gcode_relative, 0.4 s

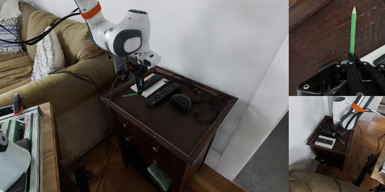R 502 184 57, -2 -1 -100, 24 97 -1, 5. Camera 274 -357 522, 32 69 -64, 89 -45 -3

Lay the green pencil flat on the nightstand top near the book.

G91 G1 X-11.9 Y5.2 Z-16.8 A0.0 B0.6 C-0.6 S0.0
